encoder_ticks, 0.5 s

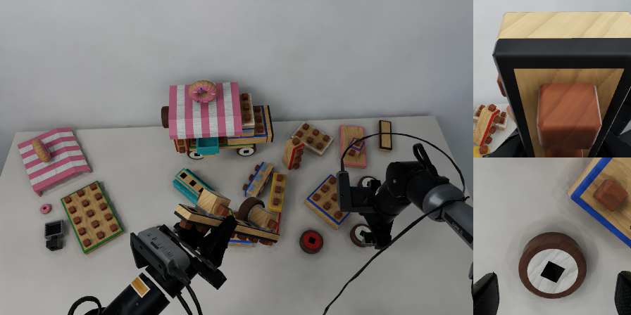R joints 2 96 -56 2 51 -81, 294 -281 61, 2 2 -100, 99 -15 2, 70. L joints -58 64 -24 -21 -41 -8, 226 28 294, 70 -71 4, -66 -63 41, 31. Camera 14 15 800, 54 -3 -84, -5 -100 0
2071,3142,1416,2072,2631,1128,70,1384,2772,1770,1807,1585,1960,31

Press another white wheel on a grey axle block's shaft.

2069,3148,1416,2063,2636,1131,71,1338,2756,1788,1664,1590,1828,0
